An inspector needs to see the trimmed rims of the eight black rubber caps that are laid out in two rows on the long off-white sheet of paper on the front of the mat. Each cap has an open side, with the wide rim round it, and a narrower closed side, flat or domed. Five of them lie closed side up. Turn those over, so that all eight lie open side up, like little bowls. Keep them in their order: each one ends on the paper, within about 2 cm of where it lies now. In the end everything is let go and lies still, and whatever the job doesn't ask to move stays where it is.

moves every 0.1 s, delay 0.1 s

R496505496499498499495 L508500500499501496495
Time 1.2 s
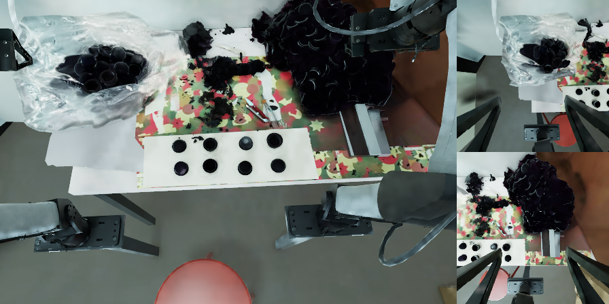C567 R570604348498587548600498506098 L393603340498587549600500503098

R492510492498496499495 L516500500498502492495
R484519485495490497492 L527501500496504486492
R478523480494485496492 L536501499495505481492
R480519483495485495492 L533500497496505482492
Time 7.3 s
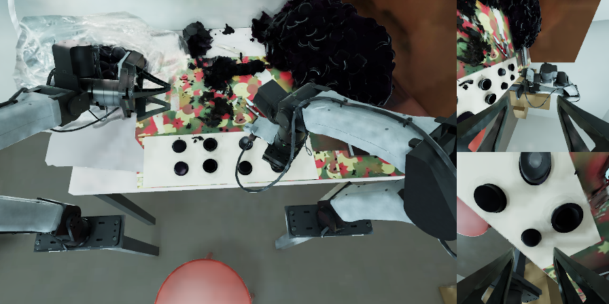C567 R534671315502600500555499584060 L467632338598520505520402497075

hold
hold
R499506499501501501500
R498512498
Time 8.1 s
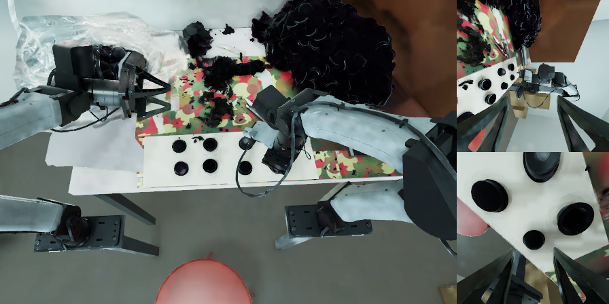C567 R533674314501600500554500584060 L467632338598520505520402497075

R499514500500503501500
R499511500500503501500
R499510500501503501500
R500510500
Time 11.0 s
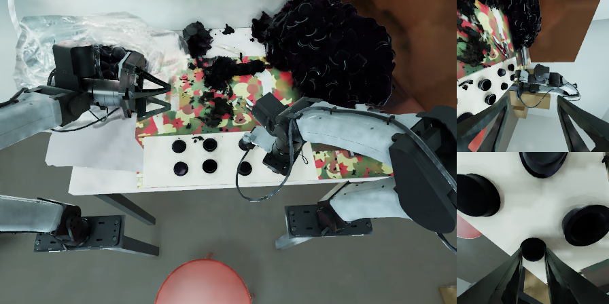C567 R534679314501600500554499584035 L467632338598520504520402497075

R500500500500501500492
R500500500500501500495
R500500500500501500495
R498488501501499506506
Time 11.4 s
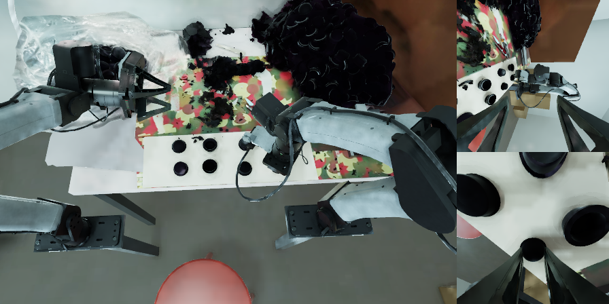C567 R534679314501600500554499584035 L467632338598520504520402497075

R496475501503497511500
R488463505505495518500 L503503501499499499500
R482456507505493522500 L506506501
R482465506503494518500 L506506501
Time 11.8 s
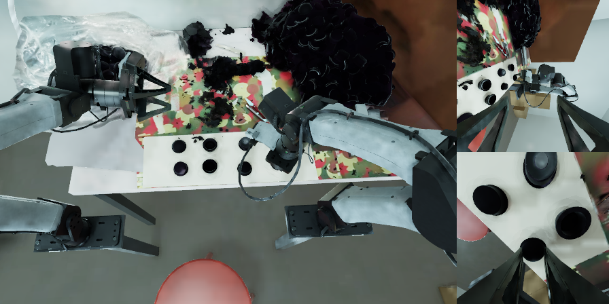C567 R532671315489599506552501585035 L468633337598519504519402497075

R476467509503493519500 L507506504500497498500
R471467511504492521500 L509506507501495497500
R474470511504493519500 L508506507501495497500
R468467516506493522500 L509504510501494497500
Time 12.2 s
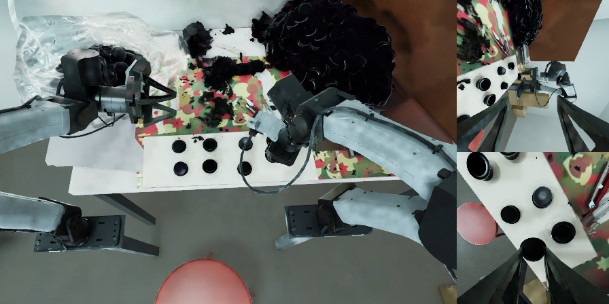C567 R527664317474596507547507588035 L471637336598518503518402500075

R463466520508492524500 L510502511502493496500
R467470519508493522500 L508500511502493496500
R463468523509493524500 L509502510501492496500
R459468525509493525500 L510500512502492495500
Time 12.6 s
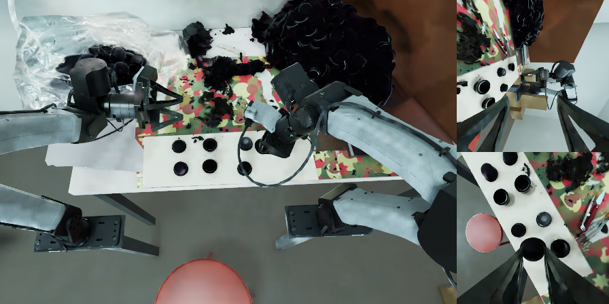C567 R521659320460591509542510590035 L473640336599515505515401501075

R463470523508494522500 L509499511502492495500
R460469525509493524500 L509499510502492495500
R457467527510493526500 L508497511503491494500
R463470525510494523500 L507495511503492495500
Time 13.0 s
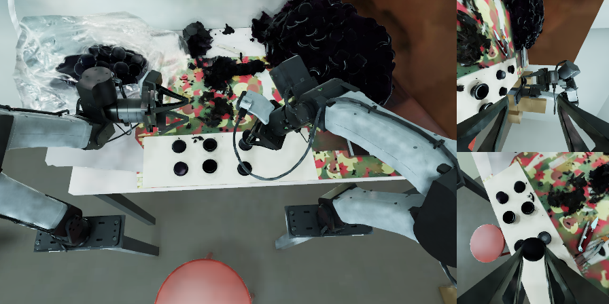C567 R511655326443582510535513593035 L477643336599512509512401502075

R462469526511494526500 L507496511502492494500
R461468526511493529500 L508495511502491493500
R462471524511492532500 L508496510502491492500
R467475520511492532500 L508495509501490492500
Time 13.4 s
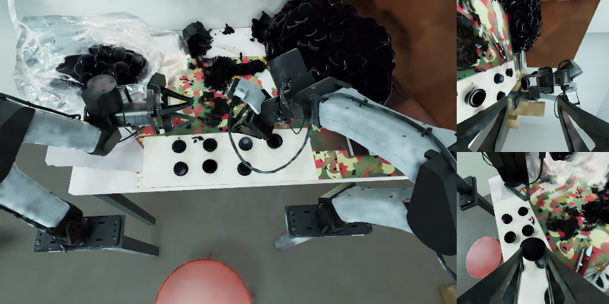C567 R503651332429569513529512595035 L479645337599509512508400503075

R473476515511491533500 L505490510502491492500
R476473514512491534500 L504487510503491493500
R479471512513490535500 L505485516504490494500
R481470510514490534500 L508485520503489495500
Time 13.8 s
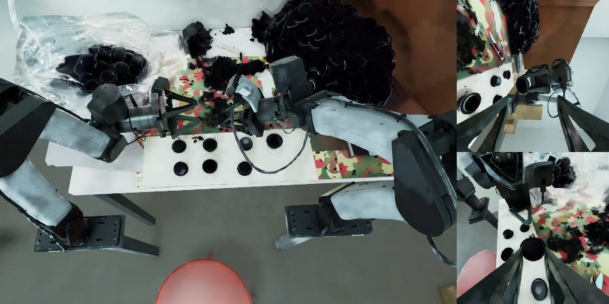C567 R496651335412546512520514597035 L482645337598503517503400502075

R486468508513492527500 L507487520502490497500
R489466507515492527500 L507488518502492497500
R491466506516492529500 L508489516502493497500
R496470505515492528500 L509491512501495498500
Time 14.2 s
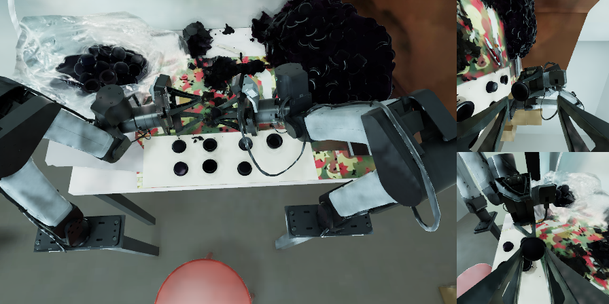C567 R493649337404526510514511598035 L484644339598502521502400502075

R500469504515494526500 L510492511501495498500
R502461504516495521500 L506491512501495498500
R501464500515496515500 L503494509501496498500
R500472496511496509500 L501496506500498498500
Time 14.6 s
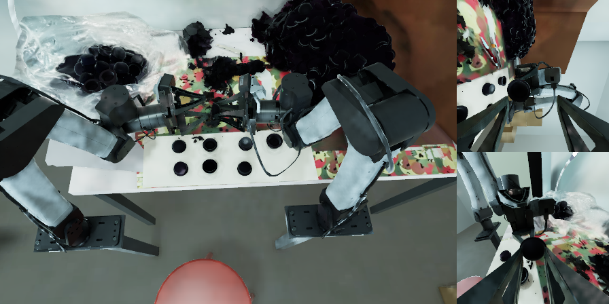C567 R492646339400505508508507599034 L487643339598502522502400501075

R499484495507496505500 L500498503499499499500
R498492495504497503500 L500497501500500499500
R498494496503497502500 L500496500
R499495498502498502500 L500496500
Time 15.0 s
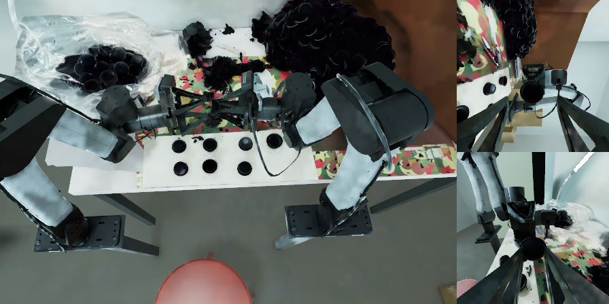C567 R492643339400502507507503600034 L487644339598502521502400501075

R499495498502498501500 L500497501
R499495498502498501500 L500496502
R499495498502498501500 L500496502
R499495498502498502500 L500496502
R499494498503498502500 L499496502
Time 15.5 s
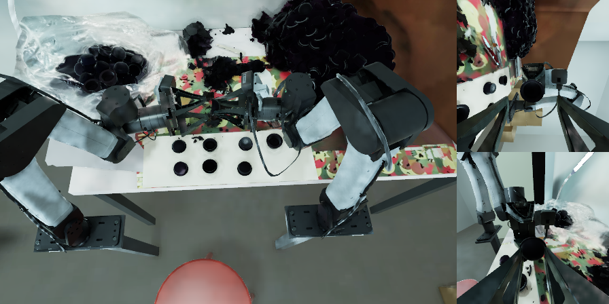C567 R492644339400502507507504600034 L487644339598502521502400502075

R499495498503499502500 L500496502
R499495499 L500496502
R499496499 L500496502
R499496499 L500495502
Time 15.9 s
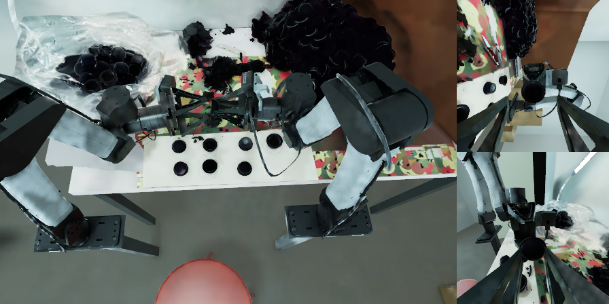C567 R492643339400502506506503600034 L487644339598502521502400502075

R499497499 L499496502
R499497499 L499496502
R500497499 L499496502
R500497499 L499495503
R500497499 L499495503
R499497499 L500496502
R500497499 L500496502
R500498499 L500496502
R500498499 L499496503
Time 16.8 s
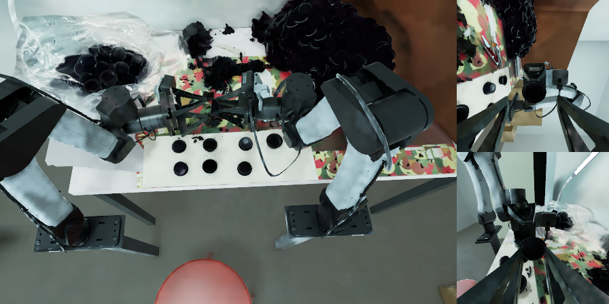C567 R492643339400501506506502600034 L487644338598502521502400501075

L499496503
L499496503
L500496502
R500499500 L508490507501497497500
R500499501 L517484511503496495500
L520486512502496495500
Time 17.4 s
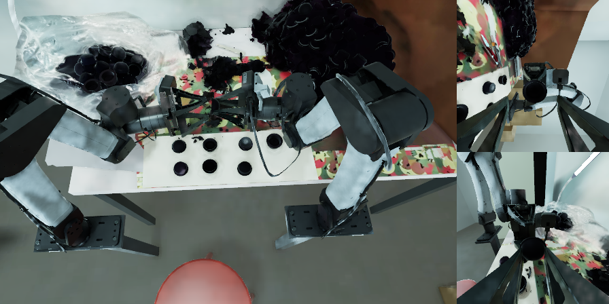C567 R492642339400501506506502600034 L488644338598502520501400501075

L519490513501495497500
R500499501 L511494512500495498495
R500499501 L506495511500495499495
R500498502 L502499506499497500492
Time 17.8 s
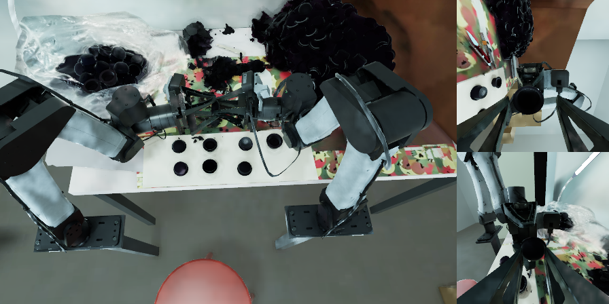C567 R492643338400501506506502600034 L493642338598499521499400500070

R500498502 L500503501499499501492
R500499502 L500503501499499501492
R500499502 L500503501499499501492
R500498502 L500503502499499501492
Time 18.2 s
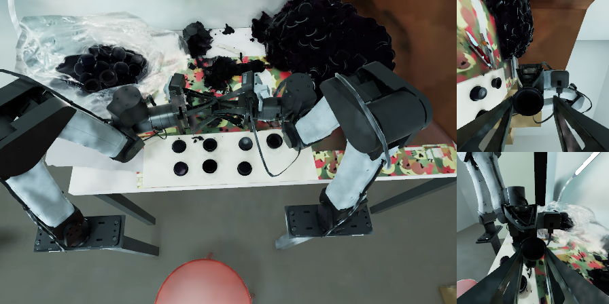C567 R492643338400501506506502600034 L493642338598499521499400500060

R500498502 L500503502500498501492
R500498502 L500503502499498501492
R500498502 L500503503499498501492
R500498502 L500502503500499501492
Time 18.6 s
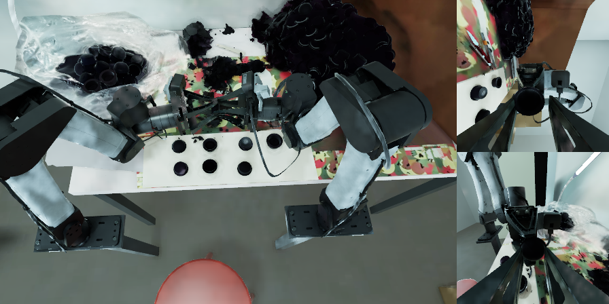C567 R492642338400500505505501600034 L493643338598500521500400501047

R500499503 L500501503500499500492
R500499503 L500500503501498500492
R500499503 L500499503501498500492
R500500503 L499498503501498500492
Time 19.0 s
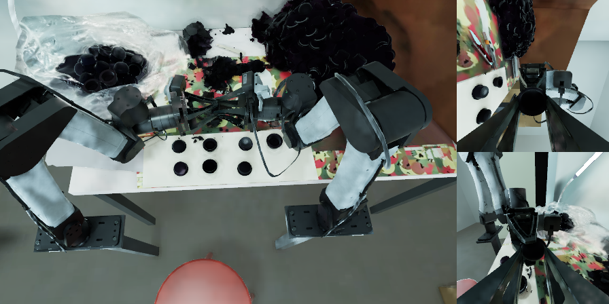C567 R492642338400500505505501600034 L493643338598501521500400501040

R500500503 L500498503501498500495
R500499503 L500498503501498500495
R500500503499502499521 L500498503501498500506
R500500503499502499521 L500498503
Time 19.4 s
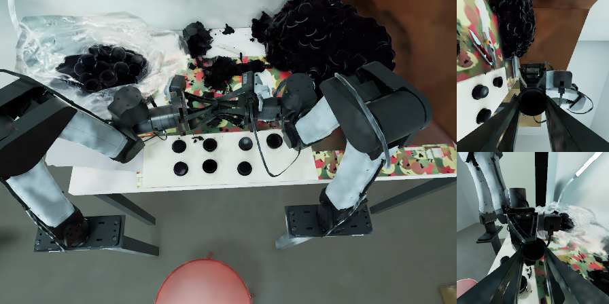C567 R492642338400500505505501600038 L493643338598501521500400501039

R500499503500502500514 L500498503
R500498502 L499498503
R500498502 L499499503
R500498502 L500499502
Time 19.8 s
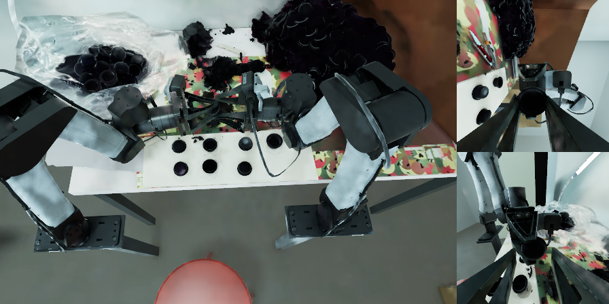C567 R492643338400501505505502600055 L493643338598501522500400501039

R505497502500505500519 L498500500502501503500
R511496502500509500519 L496502499503503506500
R523489504500514500510 L497503496505506511500
R532479508501518500500 L499501492508509514500
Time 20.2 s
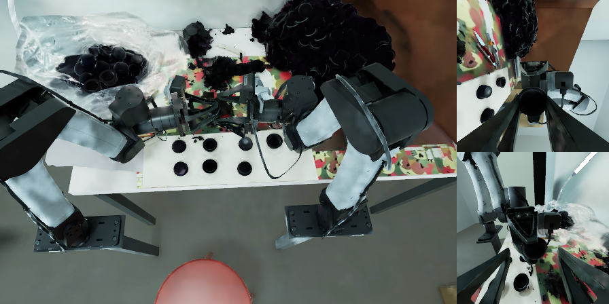C567 R494643337400501509509503600073 L493645338598506520506400500039

R531477512502518500500 L500500494508508513500
R531477514500516500500 L505503493508509514500
R531481514497515499500 L510508491508509515500
R531484514496514498500 L512509489507509515500
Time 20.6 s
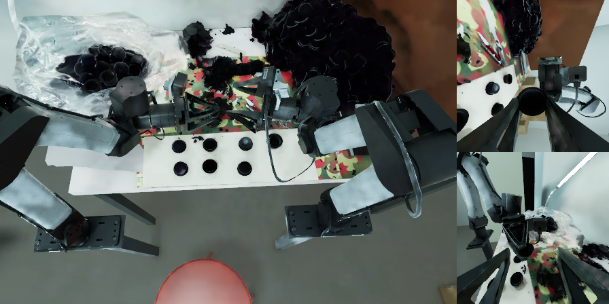C567 R502634339403499523523498597073 L493645336598515515517402492039

R532481512495513499500 L518508486508510515500
R531482512494512498500 L521508485509509516500
R529482512494510499500 L522508487509507515500
R528476513496509499500 L522508488510507516500
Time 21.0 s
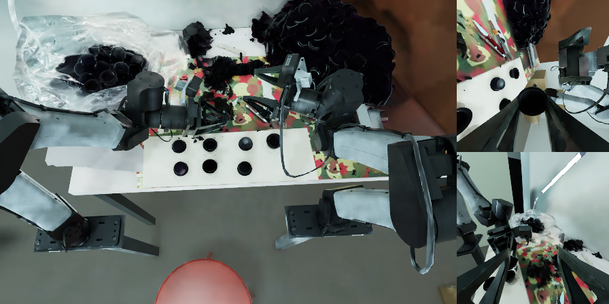C567 R514625344408499539539499592073 L501649331595531505531407481039

R528473513496508499500 L521509490510506516500
R527473511497507499500 L520509492509506516500
R527471510497506499500 L521512492509506516500
R527472509497506500500 L521518491508506518500
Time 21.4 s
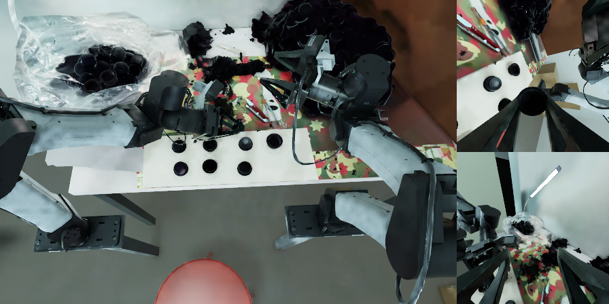C567 R523616348412500547547500588073 L509650326591542502541414468039

R526473508497505500500 L520521491507505518500
R526470507498505500500 L520522491507505518500
R526467507498505500500 L520521492508505519500
R525467507499505500500 L518519493508505518500
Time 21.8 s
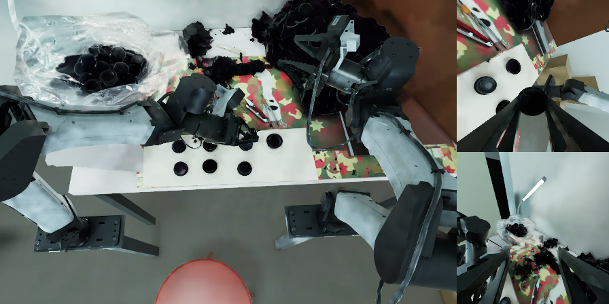C567 R533608353416500554554501584073 L517654322583556499550425458039

R522469506499504500500 L521521491509506520500
R520472505499503500500 L523525489510507522500
R513481502 L526530489511509524500
R507490500 L523533488512509525500
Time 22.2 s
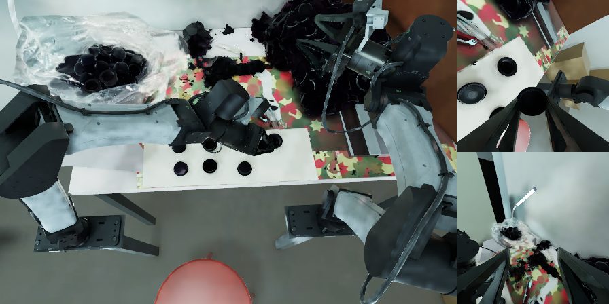C567 R540598355419500558558499581073 L527659317572569498557439445039

R502497498 L510528493509506520500
R501498499 L502527497509505521500
R502497499 L500525498509506522500
R502496499 L501518503508504517500
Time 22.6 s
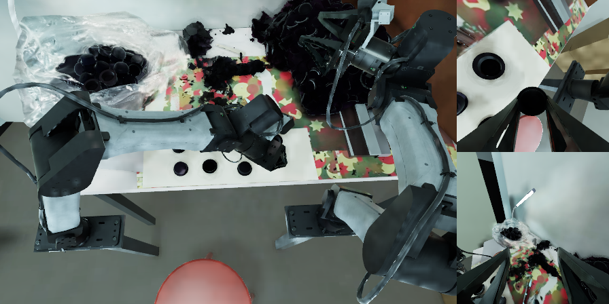C567 R540599355418500557557501582073 L533666314559581500561456434039

R502496499 L497519502508506519500
R502496499 L492520499509507522500
R502496499 L494520500511509524500
R502496499 L491520500512510526500
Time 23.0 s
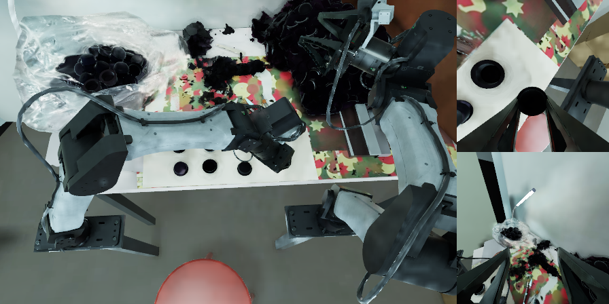C567 R540599355418500557557501582073 L536669314548587504562469427039

R502496499 L483520500512510528500
R502495499 L478518502512509529500
R501494499 L477517502509506525500
R500495499 L478517502506504520500
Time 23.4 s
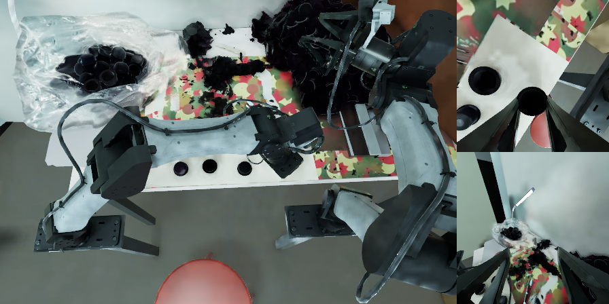C567 R540599355418501558558503582073 L537672313531594511557491419039

R500496499 L482515502503501513500
R500496499 L488513502500500507500
R500496499 L493509503500499504500
R500496499 L494508502500499504500
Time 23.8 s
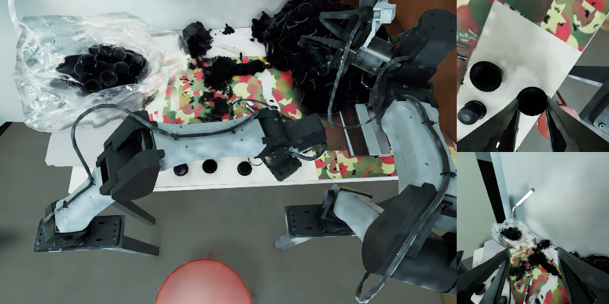C567 R540599355418501558558503582073 L534674313523596513555499417039

R500496499 L494508501500499504500
R500496499 L494508501500499504500
R500496499 L494508502500499504500
R500497499 L494508502500499504500
R500498499 L494508502500499504500
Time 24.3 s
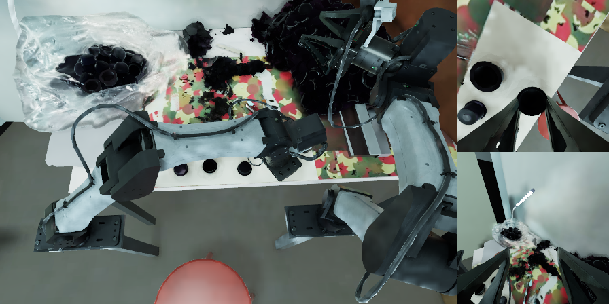C567 R540598355418501558558502582073 L535674313523596513555499416039

L494508502500499504500
L494508502499499504500
L494507501499499503500
L496504500
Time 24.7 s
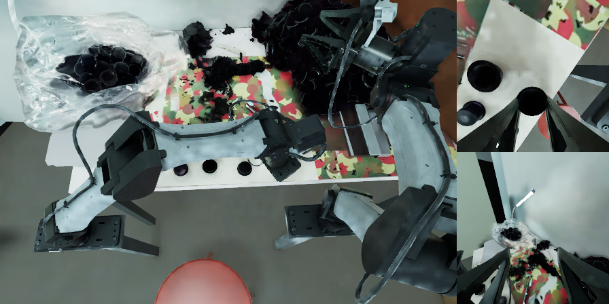C567 R540598355418500558558502582073 L534676313521597513555499416039

L498500500
L498500500
L498500500
L498500500
L498500500
L498500500
L498500500
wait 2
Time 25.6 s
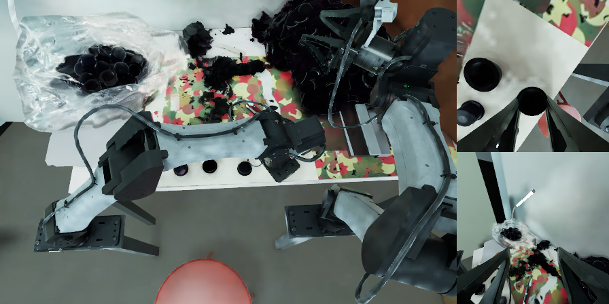C567 R540598355418500558558502582073 L533676313520597513555500416039

L498501503501498501500
L498503506502496501500
L498503503501498501521
L499502499500500501521
L499493499498497501513
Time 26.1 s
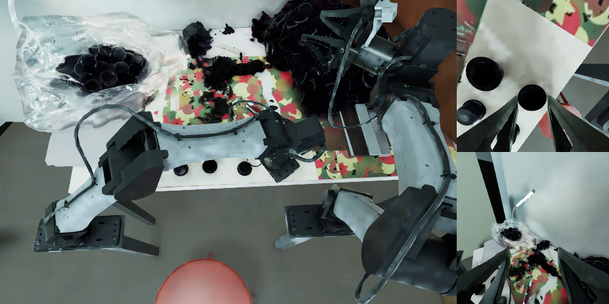C567 R540598355418500558558502582073 L533677313520597514556501417053

L499484499496494502500
L497468501495490502500
L493457502494487502500
L477453499492485504500
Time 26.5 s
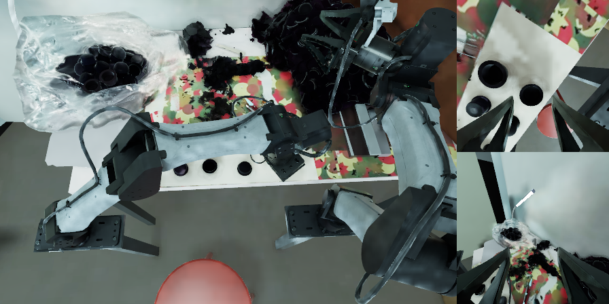C567 R540598355418500558558502582073 L535667314520597514560499420059

L463454496491485506500
L449476492489485512500
L445484489488486514500
L450487489490488512500
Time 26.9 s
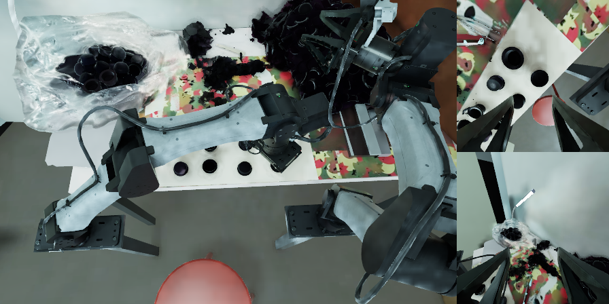C567 R540598355418500558558502582073 L527661315511599510569500428059

L457495490491489508500
L465499492493490505500
L473499494494490502500
L485496498496491498500
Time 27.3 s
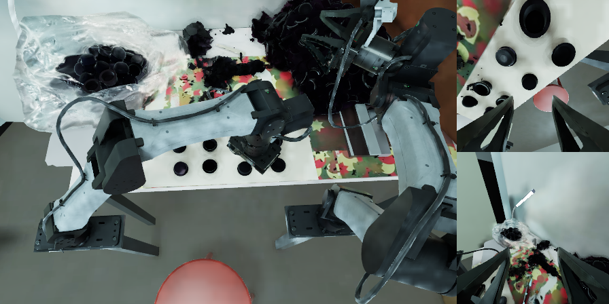C567 R540598355418500558558502582073 L512665312496600501576504435059

L494495499498494496500
L499495498499497495500
L502495498499498495500
L502495497499499495500
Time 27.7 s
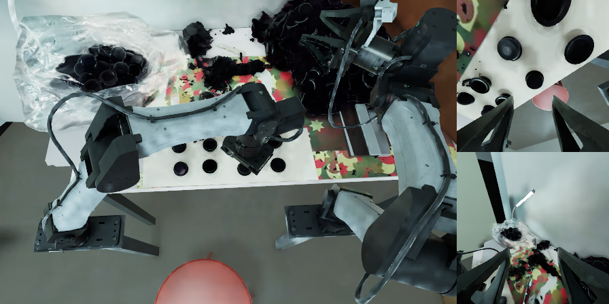C567 R540598355418500558558502582073 L510667312495600500578504438059

L502495497500499496500
L501497497500499496500
L501495497500500496500
L501492497500500497500
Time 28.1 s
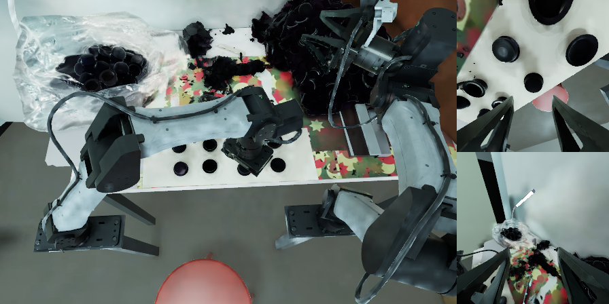C567 R540598355418500558558502582073 L510670312496600499578503438059

L501488497500500496500
L501487497500499496500
L501487498500499496500
L500487497499499497500
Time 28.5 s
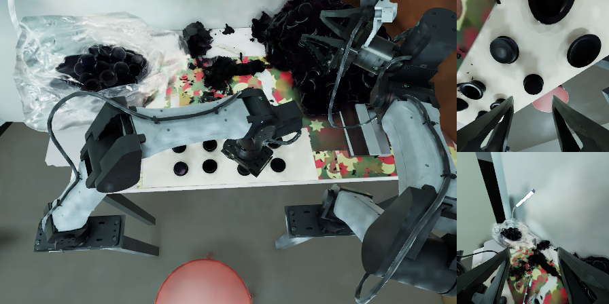C567 R540598355418500558558502582073 L510671312496600500578503438059

L500487497
L500487497
L500487497
L500487497
L500487497
L500487497
L500487497
L500487497
L500496499
L500503500
L500508502
L500513502
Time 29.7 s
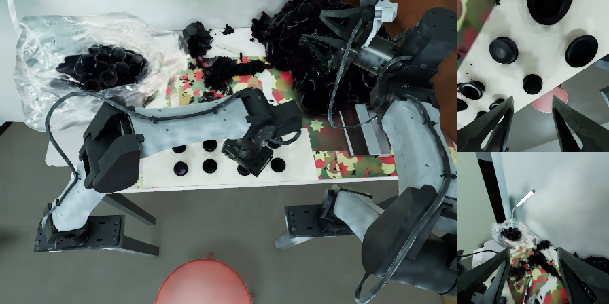C567 R540598355418500558558502582073 L510671312497600499578502438059

L501513503
L500513503499500498500
L500512502
L500512502
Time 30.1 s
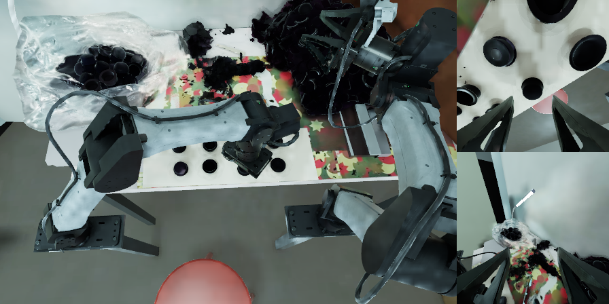C567 R540598355418500558558502582073 L510674313499600499579501438059

L500511502
L500512502500500499495
L500514502500500501495
L499512502500500501493
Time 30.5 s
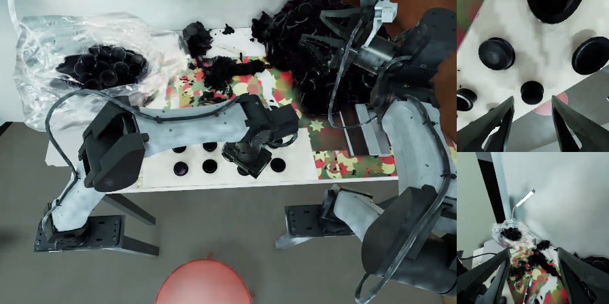C567 R540598355418500558558502582073 L511676313500600499579500438055

L499510501500500501495
L499510501
L498510500
L498510500
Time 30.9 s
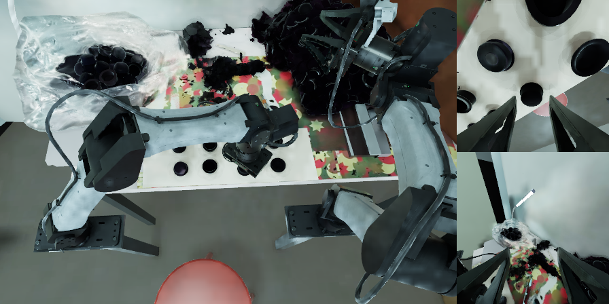C567 R540598355418500558558502582073 L512676313501600500579499438051

L498510500
L498510500
L498510500
L497510500
L498510500
L498510500
L498510500
L498510500
L498510500
L494516499499500504500
L491522498498501505500
L491520498498501505500
L493513499499501503500
L497506501
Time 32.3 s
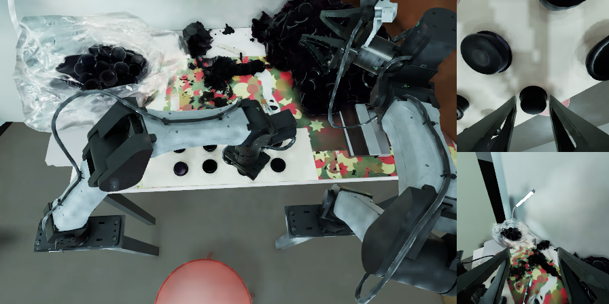C567 R540598355418500558558502582073 L510680312498600498579501438051

L497505501
L497505501
L500498501500500500495
L503492502501500498495
L503492502501500498492
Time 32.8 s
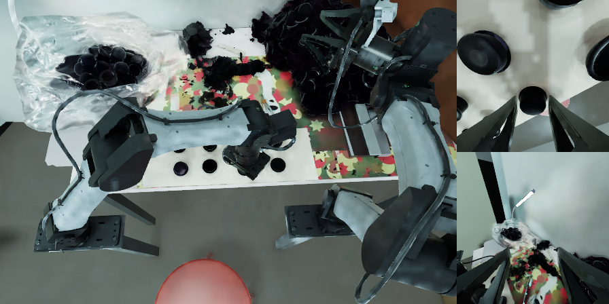C567 R540598355418500558558502582073 L510680312498600498578500438048

L502492503501500499492
L502492503501500499492
L502492503501500499492
L501492503501500499495
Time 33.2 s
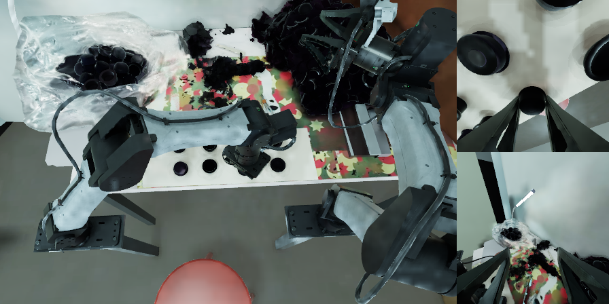C567 R540598355418500558558502582073 L511680312498600498578500438040

L501493503501500499495
L501482503499498494506
L500471504498496489500
L498461506495494482500
